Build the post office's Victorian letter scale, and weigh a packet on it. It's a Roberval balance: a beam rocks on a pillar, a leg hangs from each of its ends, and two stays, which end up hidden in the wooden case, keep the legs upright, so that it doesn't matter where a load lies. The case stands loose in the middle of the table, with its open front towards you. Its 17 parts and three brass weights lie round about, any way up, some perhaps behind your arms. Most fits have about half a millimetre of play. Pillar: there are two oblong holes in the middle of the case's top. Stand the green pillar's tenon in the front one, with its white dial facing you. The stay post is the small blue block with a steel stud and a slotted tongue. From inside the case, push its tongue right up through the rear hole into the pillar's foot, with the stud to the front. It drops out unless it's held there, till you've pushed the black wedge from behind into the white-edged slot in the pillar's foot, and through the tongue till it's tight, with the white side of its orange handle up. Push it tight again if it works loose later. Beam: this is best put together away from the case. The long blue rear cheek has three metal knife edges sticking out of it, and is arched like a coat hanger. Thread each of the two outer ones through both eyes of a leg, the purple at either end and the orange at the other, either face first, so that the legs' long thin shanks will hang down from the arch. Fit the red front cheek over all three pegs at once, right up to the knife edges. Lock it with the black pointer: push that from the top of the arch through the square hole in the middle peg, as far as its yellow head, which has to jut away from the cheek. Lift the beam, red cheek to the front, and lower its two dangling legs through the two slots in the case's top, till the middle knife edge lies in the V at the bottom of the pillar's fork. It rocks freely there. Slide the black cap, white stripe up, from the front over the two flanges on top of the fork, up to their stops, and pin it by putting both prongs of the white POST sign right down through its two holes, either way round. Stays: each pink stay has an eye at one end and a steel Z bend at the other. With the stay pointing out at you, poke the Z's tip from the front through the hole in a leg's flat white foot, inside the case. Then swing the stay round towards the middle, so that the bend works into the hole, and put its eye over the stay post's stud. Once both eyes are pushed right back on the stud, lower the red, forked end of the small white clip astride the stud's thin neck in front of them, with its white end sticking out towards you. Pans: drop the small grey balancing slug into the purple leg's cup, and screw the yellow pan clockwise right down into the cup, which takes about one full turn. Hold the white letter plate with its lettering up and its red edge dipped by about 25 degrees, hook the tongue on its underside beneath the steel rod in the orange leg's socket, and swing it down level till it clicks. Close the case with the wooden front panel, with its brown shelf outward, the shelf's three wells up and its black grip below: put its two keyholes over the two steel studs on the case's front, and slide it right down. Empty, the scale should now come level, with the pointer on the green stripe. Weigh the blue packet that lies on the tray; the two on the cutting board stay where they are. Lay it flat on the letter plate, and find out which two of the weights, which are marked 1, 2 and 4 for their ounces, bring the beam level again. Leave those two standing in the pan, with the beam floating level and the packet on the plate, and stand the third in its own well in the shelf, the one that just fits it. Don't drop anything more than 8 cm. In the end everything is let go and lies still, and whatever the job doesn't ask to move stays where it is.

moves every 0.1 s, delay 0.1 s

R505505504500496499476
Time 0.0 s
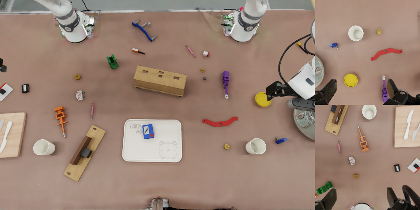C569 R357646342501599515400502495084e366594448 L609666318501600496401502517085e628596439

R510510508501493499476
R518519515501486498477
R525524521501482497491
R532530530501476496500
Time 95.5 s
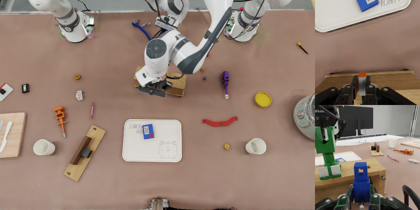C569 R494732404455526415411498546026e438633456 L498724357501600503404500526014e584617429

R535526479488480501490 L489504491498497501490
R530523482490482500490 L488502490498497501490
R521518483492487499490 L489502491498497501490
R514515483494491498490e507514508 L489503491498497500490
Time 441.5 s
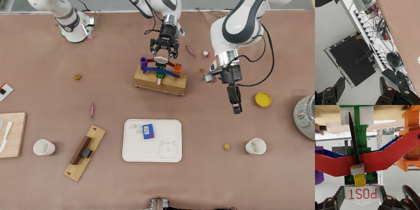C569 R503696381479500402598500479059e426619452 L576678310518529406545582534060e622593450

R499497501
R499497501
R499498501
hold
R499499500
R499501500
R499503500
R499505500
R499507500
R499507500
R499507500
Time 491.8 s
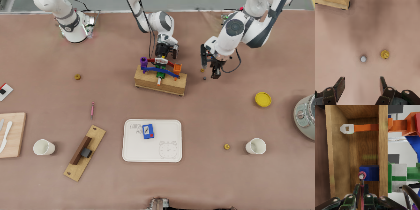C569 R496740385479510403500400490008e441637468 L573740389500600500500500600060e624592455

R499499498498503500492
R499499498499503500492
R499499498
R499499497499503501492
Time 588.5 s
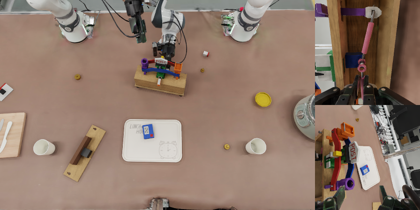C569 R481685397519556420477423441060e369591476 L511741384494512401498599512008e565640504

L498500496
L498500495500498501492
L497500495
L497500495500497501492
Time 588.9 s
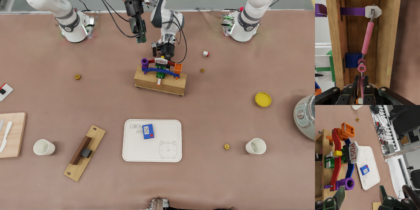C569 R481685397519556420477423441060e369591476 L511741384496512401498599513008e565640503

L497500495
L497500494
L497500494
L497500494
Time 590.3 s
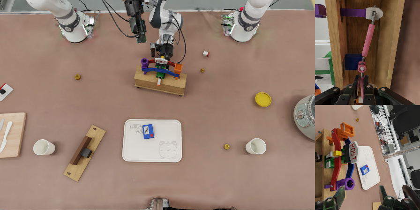C569 R481685397519556420477423441060e369591476 L510741383499513401497599513008e564640501

hold
L501500502
L501500502
L501500502
L501500502
L501500502
L501500502
L501500502
L501500502
L501499502499500499492
hold
L500499501499499499492
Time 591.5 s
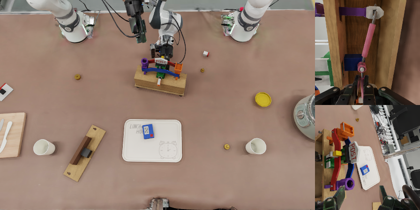C569 R481685397519556420477423441060e369591476 L510741382499513401497599513008e563640501

L500499501499498499492
L500499501499497500492
L500500500499496500492
L499500500499495500492
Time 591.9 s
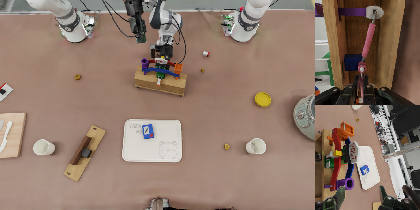C569 R481685397519556420477423441060e369591476 L510741382500513401498599513008e563640501

L499500499499495500492
L499500499499495501492
L499500498499495501492
L499500498499494501492
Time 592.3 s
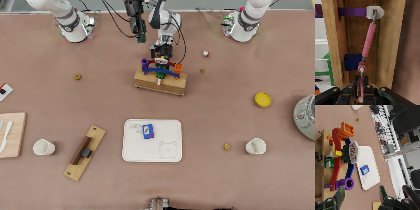C569 R481685397519556420477423441060e369591476 L510741382502512401498599512008e563641501

L499500498499494501492
L499500497499494501492
L499500497500494501492
L499500496500494501492
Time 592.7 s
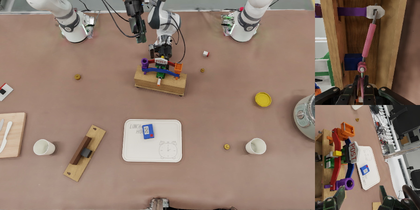C569 R481685397519556420477423441060e369591476 L510741382504511401498599511008e563641500

L499500496500494501492
L499500495500494501492
L499500495499494501492
L499500495499494501492
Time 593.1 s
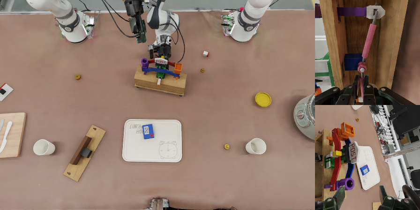C569 R481685397519556420477423441060e369591476 L510741382506512401497599511008e562641500

L499500494499494501492
L499500494500495500492
L499500494500495500492
L499500494500496501492
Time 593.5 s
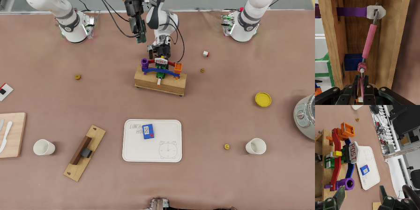C569 R481685397519556420477423441060e369591476 L510741382508511401497599511008e562642499

L499500496500496501492
L499500497500496501492
L500500498500496501492
L500500498500496501492
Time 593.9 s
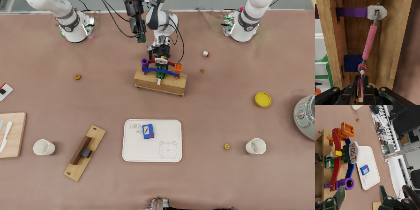C569 R481685397519556420477423441060e369591476 L510741381509511401497599511008e561642498

L500500498500497501492
L500500498500497501492
L500500498500497501492
L500500498500497501492
L500500498500497501492
L500500498499497501492
L500500498
L500500498
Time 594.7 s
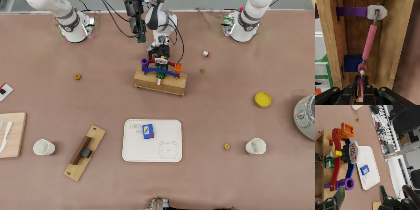C569 R481685397519556420477423441060e369591476 L510741381511512401496599511008e561642498

L500500498
L500500498
L500500498
L500500498
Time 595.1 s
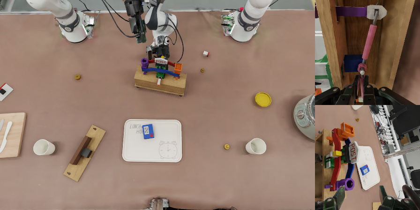C569 R481685397519556420477423441060e369591476 L510741381512511401496599510008e561643498

L500500498
L500500498
L500500498
L500500499
L501501500
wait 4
L501501500501500500514
L501501500501500500508
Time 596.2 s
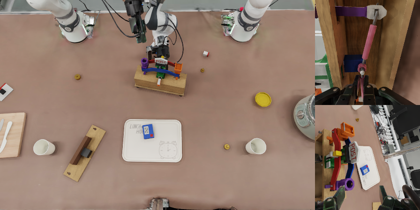C569 R481685397519556420477423441060e369591476 L510741381512511401496599510008e561643498

L501501500501500500508
L499502502
L496502505
L495502507
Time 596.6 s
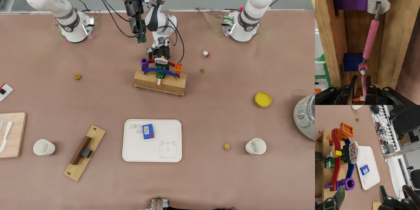C569 R481685397519556420477423441060e369591476 L511741379513510401496599510016e560643497

L495502507
L495502507
L495502507
L495502507
L495502507
L496502507
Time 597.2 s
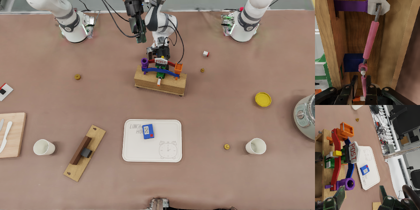C569 R481685397519556420477423441060e369591476 L511741380513510401496599510016e560643497

L498502506
L500501504
L502501501
L503500499
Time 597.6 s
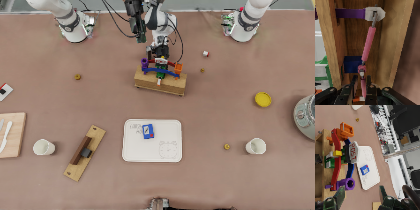C569 R481685397519556420477423441060e369591476 L509741382511511401496599511016e561643498

L503500499
L503500499
L503500499
L503500499
L503500499
L503500499
L503500499
L503499504
L502499510
L500498517
L499496524
L498493536
L498491545
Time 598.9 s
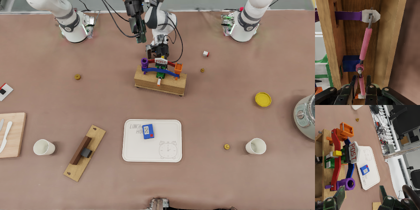C569 R481685397519556420477423441060e369591476 L509742385511512401496599511016e562642499

L513488545
L528485540
L547484528
L559484517
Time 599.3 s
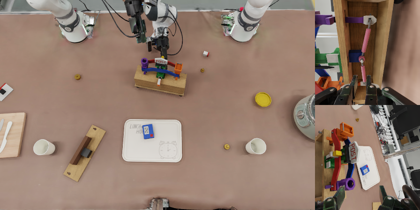C569 R481685397519556420477423441060e369591476 L510740397510511401497599511016e566639504

L566485511501496503500
L566484508502495504500
L567486507505488507500
L568488508508482511500
